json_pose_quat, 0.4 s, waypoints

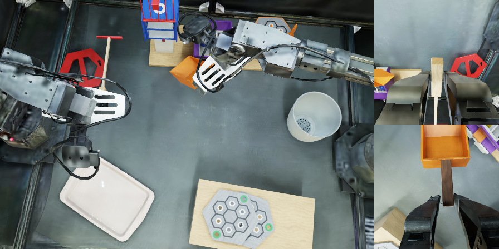R 109 -25 187, 7 12 -99, 74 -67 -3, 15. L 5 224 244, 28 1 -96, -7 100 -1, 13. Camera -225 24 916, 29 2 -96, 10 -99 1
{"right": {"position": [0.109, -0.025, 0.187], "rotation": [0.040, -0.912, -0.404, -0.055], "gripper": 0.015}, "left": {"position": [0.005, 0.224, 0.244], "rotation": [0.141, -0.037, 0.989, 0.001], "gripper": 0.013}}

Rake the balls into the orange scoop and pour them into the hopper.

{"right": {"position": [0.061, 0.003, 0.162], "rotation": [0.060, -0.899, -0.421, -0.101], "gripper": 0.000}, "left": {"position": [0.002, 0.230, 0.243], "rotation": [0.137, -0.031, 0.990, 0.006], "gripper": 0.000}}
